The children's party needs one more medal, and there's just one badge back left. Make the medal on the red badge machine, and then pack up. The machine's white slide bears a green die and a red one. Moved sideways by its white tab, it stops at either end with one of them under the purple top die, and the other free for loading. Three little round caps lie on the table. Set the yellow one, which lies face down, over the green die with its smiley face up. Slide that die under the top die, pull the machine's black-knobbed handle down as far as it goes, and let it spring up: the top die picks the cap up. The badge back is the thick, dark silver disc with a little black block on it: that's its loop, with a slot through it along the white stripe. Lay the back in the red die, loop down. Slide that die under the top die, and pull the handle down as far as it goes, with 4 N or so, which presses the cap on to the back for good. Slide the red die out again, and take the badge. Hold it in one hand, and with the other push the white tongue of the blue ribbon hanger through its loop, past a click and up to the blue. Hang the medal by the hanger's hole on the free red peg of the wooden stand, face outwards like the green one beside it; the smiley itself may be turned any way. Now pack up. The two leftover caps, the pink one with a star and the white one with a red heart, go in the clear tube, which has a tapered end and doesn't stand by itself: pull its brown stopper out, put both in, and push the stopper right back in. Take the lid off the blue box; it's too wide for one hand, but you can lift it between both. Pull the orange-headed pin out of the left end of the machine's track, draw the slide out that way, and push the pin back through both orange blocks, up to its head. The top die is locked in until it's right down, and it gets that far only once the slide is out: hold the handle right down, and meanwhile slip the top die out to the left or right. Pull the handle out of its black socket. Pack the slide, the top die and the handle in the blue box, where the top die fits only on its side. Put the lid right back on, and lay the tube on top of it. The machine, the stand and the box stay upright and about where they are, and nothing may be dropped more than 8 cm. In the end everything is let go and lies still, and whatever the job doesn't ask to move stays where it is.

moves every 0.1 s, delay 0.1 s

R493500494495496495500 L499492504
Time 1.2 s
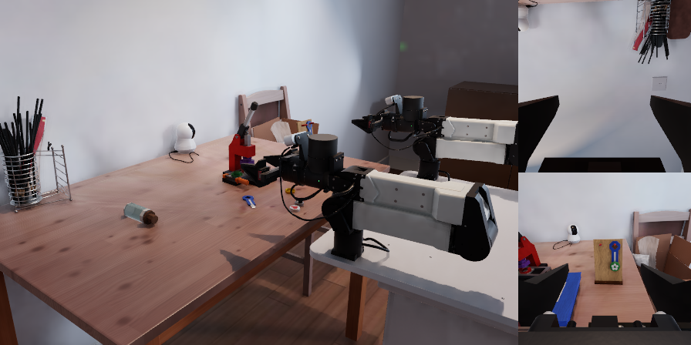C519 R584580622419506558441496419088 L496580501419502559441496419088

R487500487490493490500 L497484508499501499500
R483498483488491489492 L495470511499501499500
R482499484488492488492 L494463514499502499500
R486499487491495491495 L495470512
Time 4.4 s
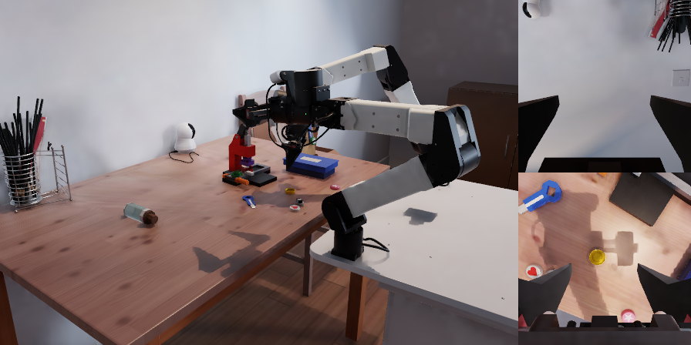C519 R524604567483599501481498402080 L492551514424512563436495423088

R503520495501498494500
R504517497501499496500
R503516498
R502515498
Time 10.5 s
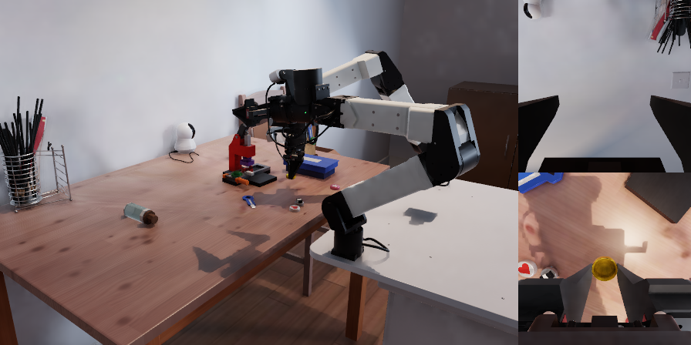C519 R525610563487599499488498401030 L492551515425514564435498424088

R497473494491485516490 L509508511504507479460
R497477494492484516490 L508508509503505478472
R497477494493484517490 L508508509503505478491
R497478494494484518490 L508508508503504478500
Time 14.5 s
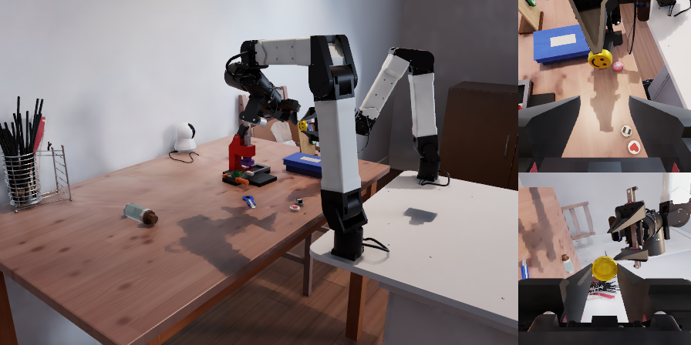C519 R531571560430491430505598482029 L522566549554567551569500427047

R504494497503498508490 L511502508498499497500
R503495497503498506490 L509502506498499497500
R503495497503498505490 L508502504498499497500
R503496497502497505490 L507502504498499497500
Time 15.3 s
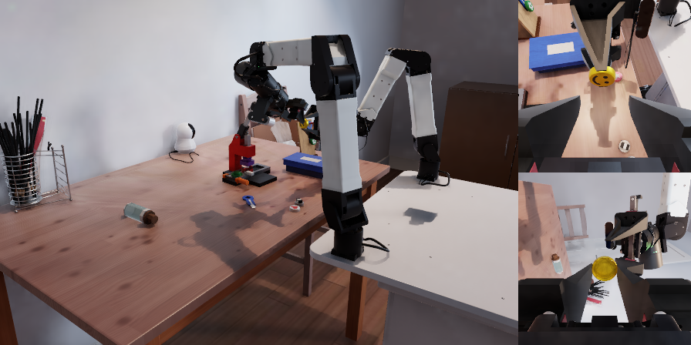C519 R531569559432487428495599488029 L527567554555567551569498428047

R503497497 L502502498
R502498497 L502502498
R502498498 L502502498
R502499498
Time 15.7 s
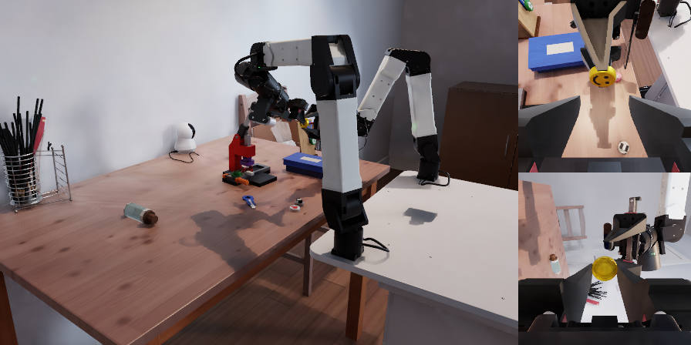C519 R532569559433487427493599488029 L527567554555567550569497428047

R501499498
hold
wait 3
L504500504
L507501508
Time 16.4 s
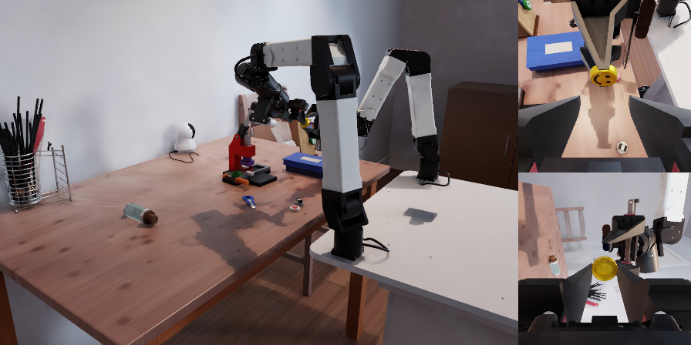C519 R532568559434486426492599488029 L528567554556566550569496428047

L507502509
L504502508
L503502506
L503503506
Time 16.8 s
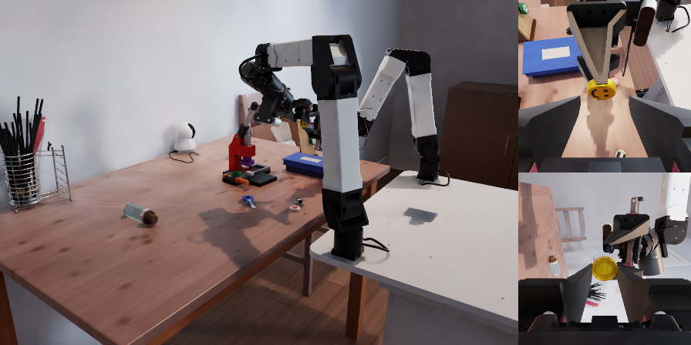C519 R532568559434486426492599488029 L531567557557566550569495428047

L503503506
L503502507
L501502505
L499502503500499501460
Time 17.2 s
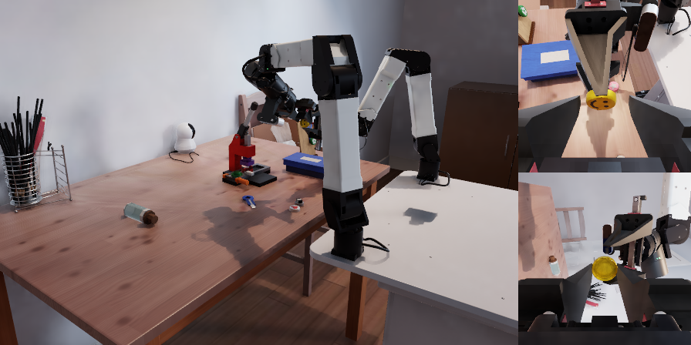C519 R532568559434486426492599488029 L533568559557566550569495428047

L497502501500499501460
L498502500500500501468
L498502500500500501471
L498502500500500501471
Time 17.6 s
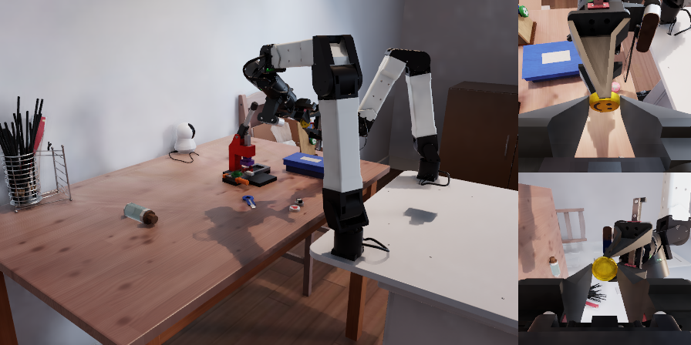C519 R532568558434486426493599488029 L533568559556566550569496428029

L498502500500500501471
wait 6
R500499501500501500516
R500499501500501500516
R500499501500501500513
R502501499 L502498501
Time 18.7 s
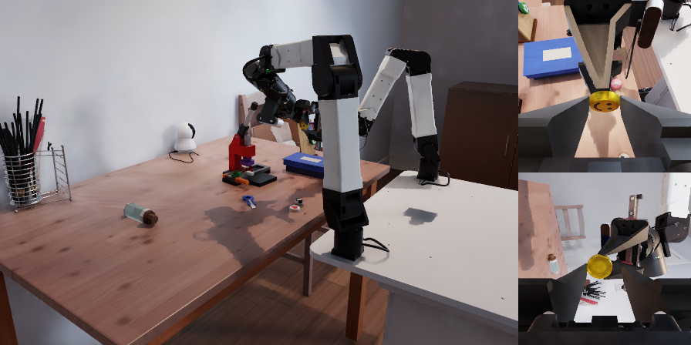C519 R532568559433486427492599488043 L532569559555567550569497428029

R502501498 L502498501
R502501499 L502498500
R502501499 L502498500
L501498500
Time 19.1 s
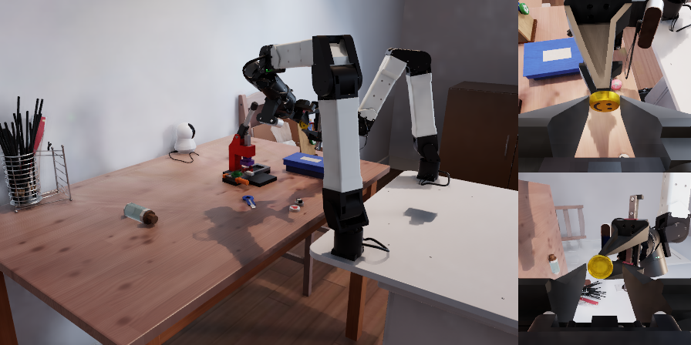C519 R532568559433486427493599488044 L532569559555567550569497428029

hold
hold
hold
R503501503 L495498495
R507502506 L490498491
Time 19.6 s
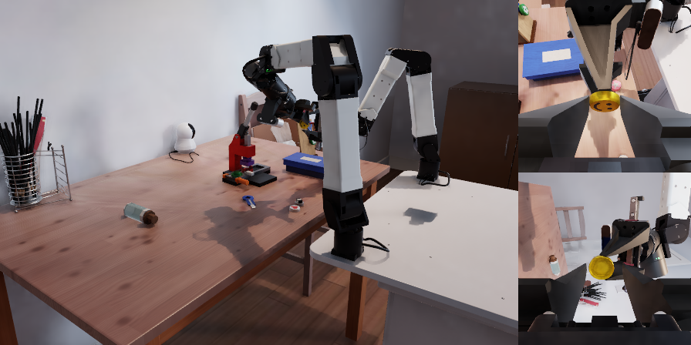C519 R532568559433486427493599488044 L533568559556566550569497428029

R513502512 L483500489503504504490
R517502515 L478503490506508508490
R511500510 L477506494508511512490
R505498502 L479507496510513514490
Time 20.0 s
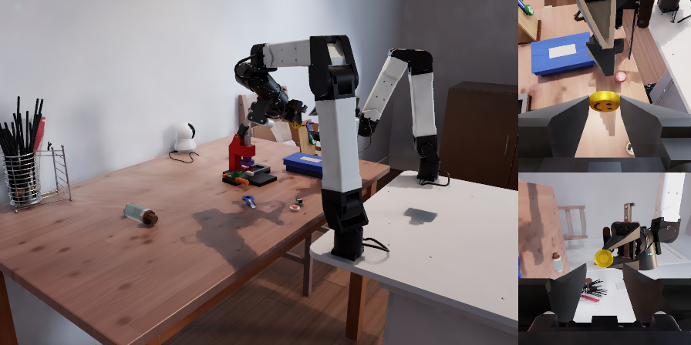C519 R537570564433487427493599489044 L526568556554567551566504425029

R501498500 L478507498510513516490
L479507499510514516490
L480507500510514516490
L480507501509514516490
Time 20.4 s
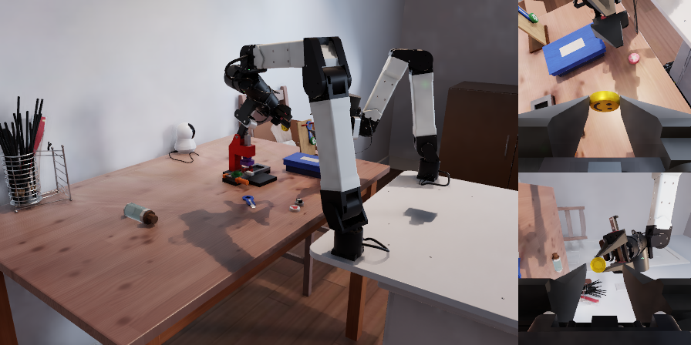C519 R537570564433486427492599489044 L518570556551569551550525417029

L481506502509514516490
L482506503509514516490
L483506504509514516490
L483506505509514516490
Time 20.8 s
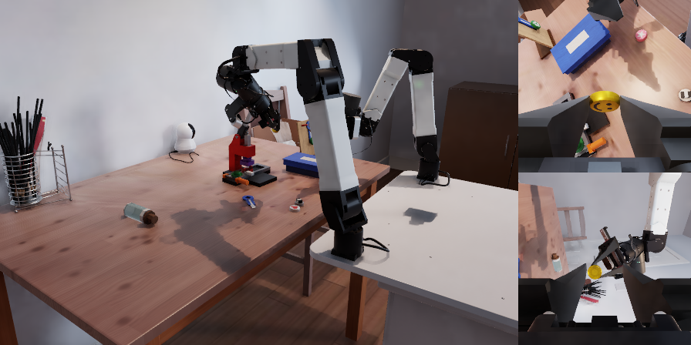C519 R537569564433486427492599488044 L512572558546572552528544414029

L484506506508514516490
L484506507508514517490
L485506508508514517490
L485506509509515517490
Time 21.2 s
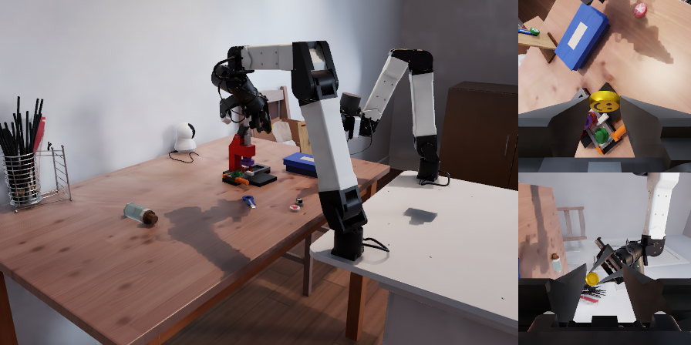C519 R537569564433486427492599488044 L507573560543574552508554416029

L485506510508515517490
L485506510508515517490
L486507510508515517490
L487507511508515517490
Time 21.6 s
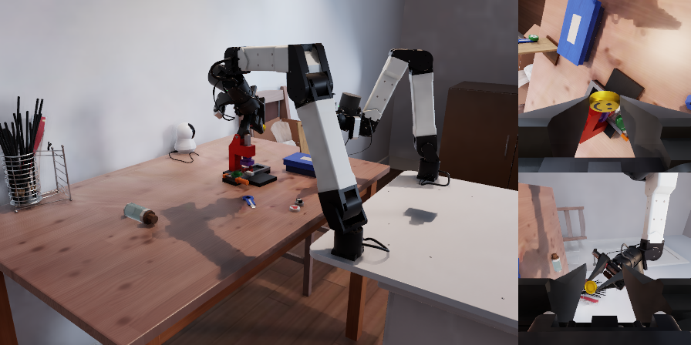C519 R537569564433486427492599488044 L502575563537576553480562424029

L487507512507515517490
L488508513507515518490
L489509513507515518490
L488508514507516517490
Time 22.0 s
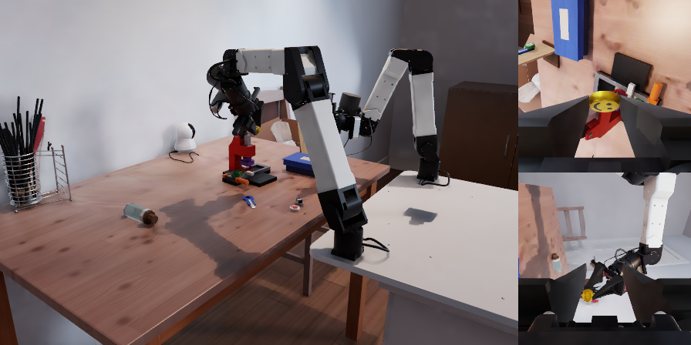C519 R537569564433486427492599488044 L499577567533578553459563434029

L488509514507516517490
L489511514506516517490
L489511514506515518490
L489512515506515518490
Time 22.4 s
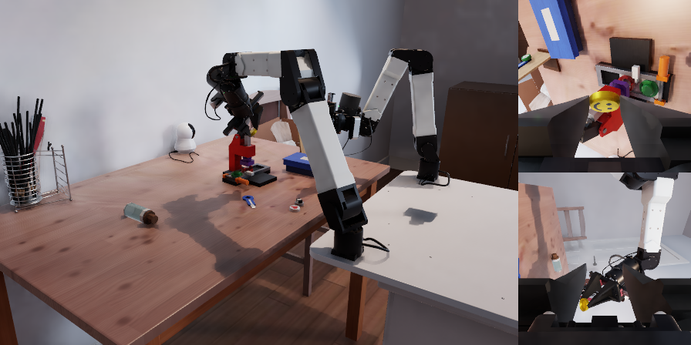C519 R537569564433486427492599488044 L495580572528580554434556451029

L488513515506516518490
L488514515505516517490
L488515514505516517490
L488515514505516517490
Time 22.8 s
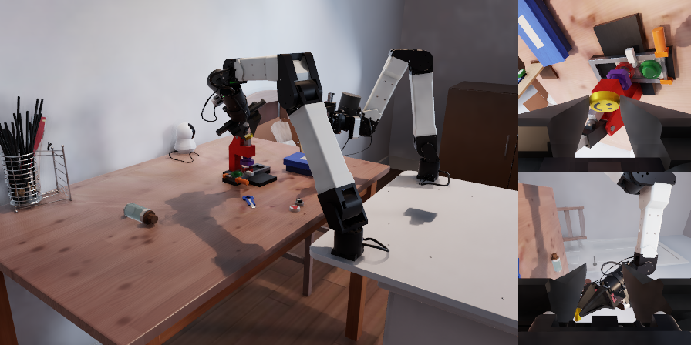C519 R537569564433486427492599488044 L492585577523581554418546466029

L488517515505516518490
L488518515504516518490
L488520514504516517490
L487522513504516517490
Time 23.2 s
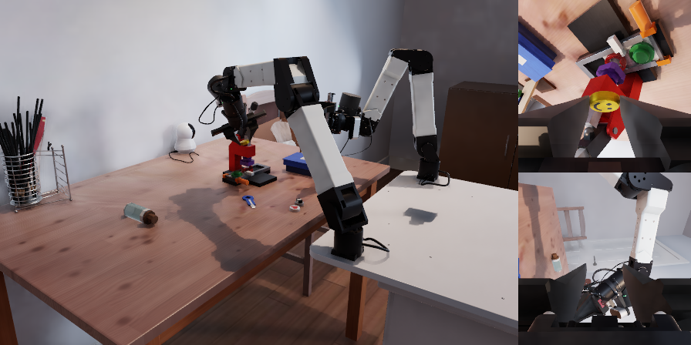C519 R537569564433486427492599488044 L489591581518582554406530485029

L486523513504516517490
L486525513503516517490
L488525511502514515490
L490523509502512513490
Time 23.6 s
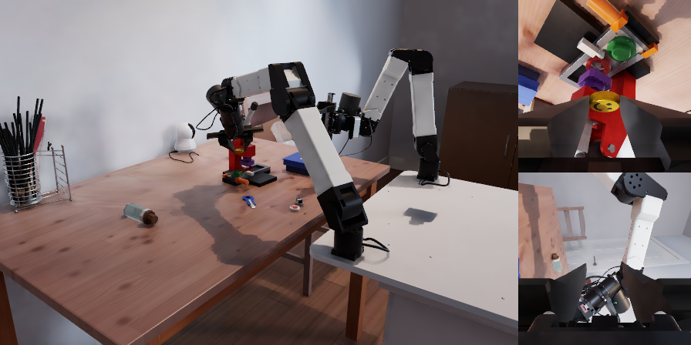C519 R537569564433486427492599488044 L484600586512583554401510506029

L492520507502509510490
L494517505502506507490
L496514504501503504490
L497512503
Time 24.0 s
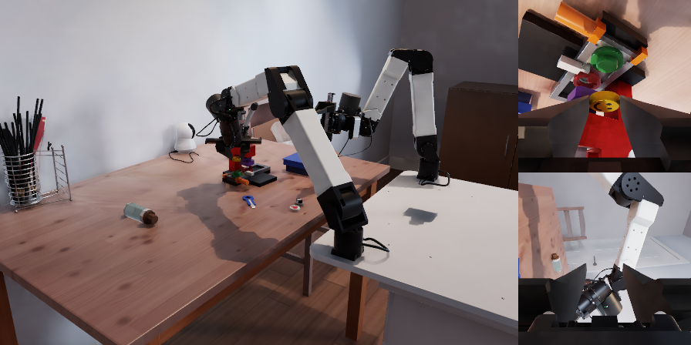C519 R537569564433486427492599488044 L483606587510583555401502514029

L498511502
L498511502
L498511502
L498511502
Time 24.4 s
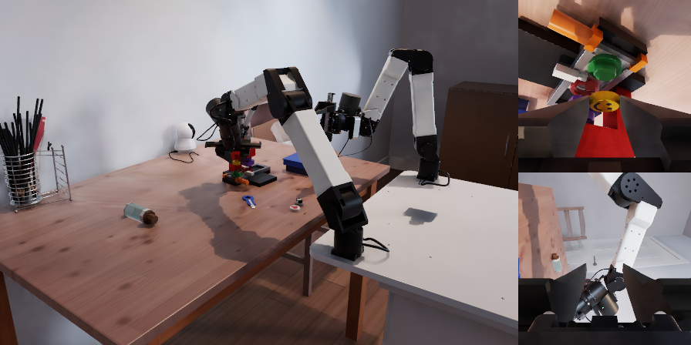C519 R537569564433486427492599488044 L483609587509583555401502514029

L498509502
L498506502
L499504502
L499504501
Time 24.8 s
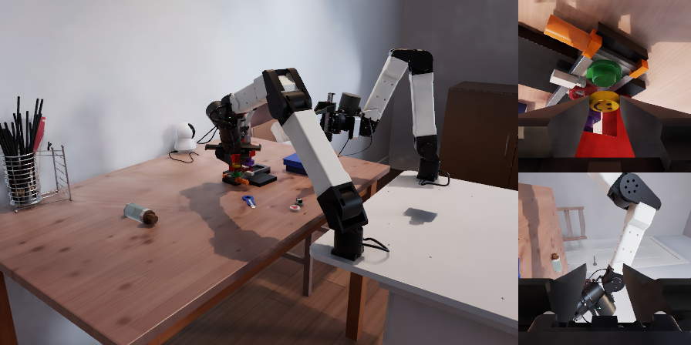C519 R537569564433486427492599488044 L483610587509583555401502514029

L499504501
L499503501
hold
hold
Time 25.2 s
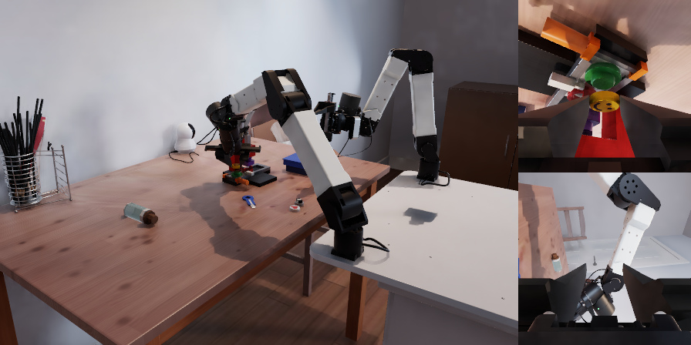C519 R537569564433486427492599488044 L482611587509583555401501515029

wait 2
L500502500
L500505500
L501506499
L501507499
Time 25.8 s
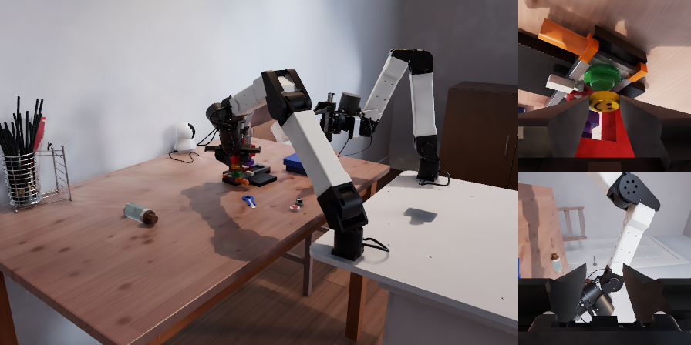C519 R537569564433486427492599488044 L482612588509583555401501515029

L500507500
L500505500
L500506500
L500507500
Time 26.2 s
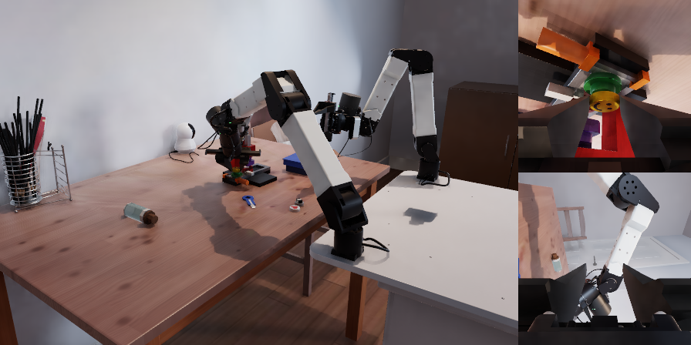C519 R537569564433486427492599488044 L482615588509583555401501515029

L500506499
L501508498
L500500500500500500490
L500500500
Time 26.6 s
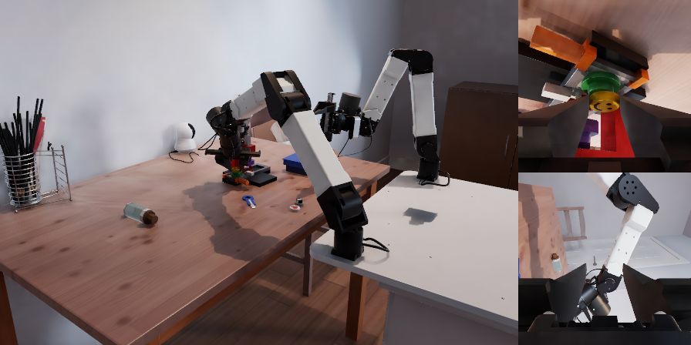C519 R537569564433486427492599488044 L482615588508582557401500515029

hold
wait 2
L501500497
L501498496
L501499493498500499490
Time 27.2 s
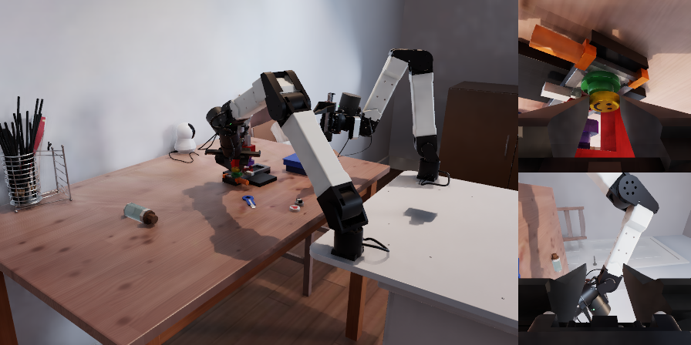C519 R537569564433486427492599488044 L482615588508582556401500515029

L501500491
L501500492
L501502495
L499504498
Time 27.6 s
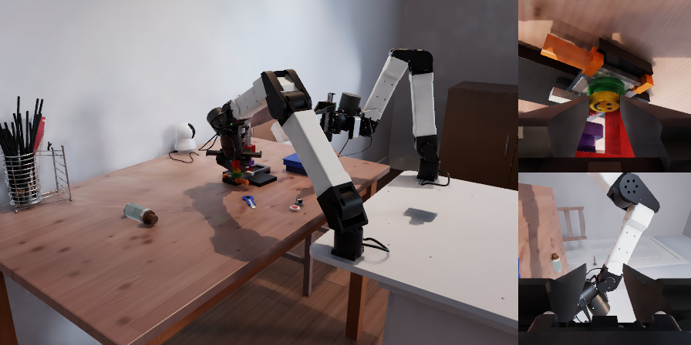C519 R537569564433486427492599488044 L483616586509583554401501515029

L499503499
L499504499
L499506499
L500500500
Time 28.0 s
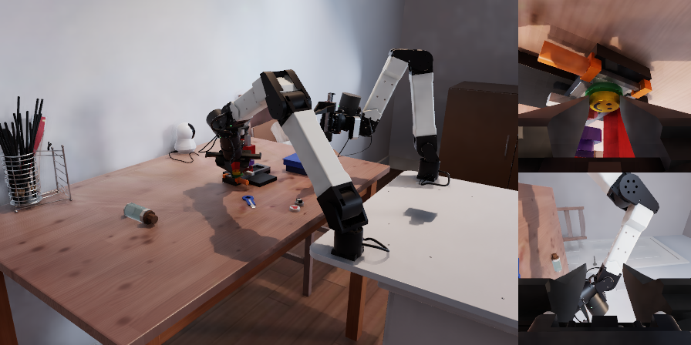C519 R537569564433486427492599488044 L483616586509583555401500515029

L500500500
hold
hold
hold
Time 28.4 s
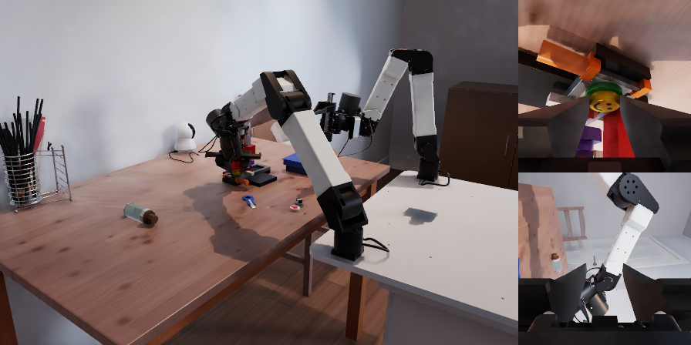C519 R537569564433486427492599488044 L483616587509583555401500515029

L500501500500500500514
L500501500500500500510
L500501499500500500508
hold
hold
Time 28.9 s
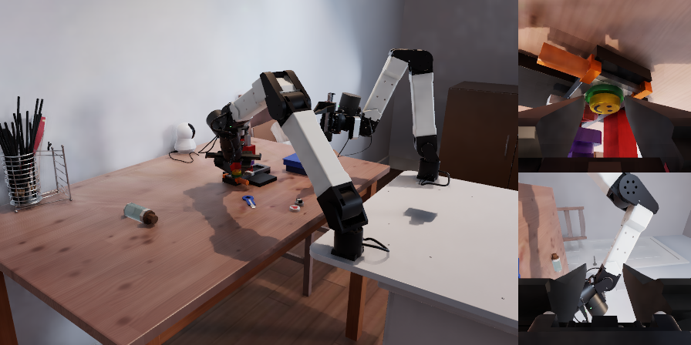C519 R537569564433486427492599488044 L483617586509583555401500515038

hold
hold
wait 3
R497503501496502494500 L500492500
R493506502491504488500 L500485500
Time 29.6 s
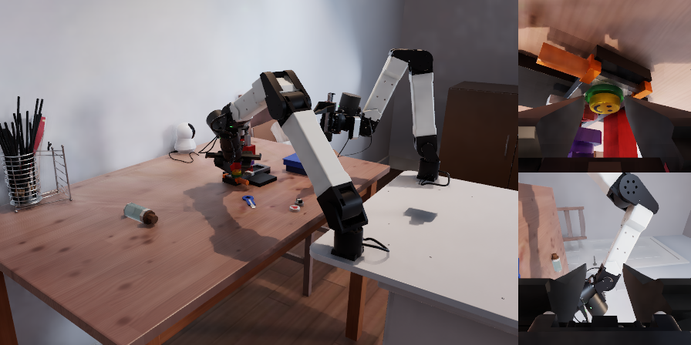C519 R537569564433486427493599488044 L483617586509583555401500515038

R491508503488506484481 L498473494501500500500
R492507503488507484481 L496464489502499501500
R494505502491505488490 L498470490
R495504501492504490500 L495475485503499500500
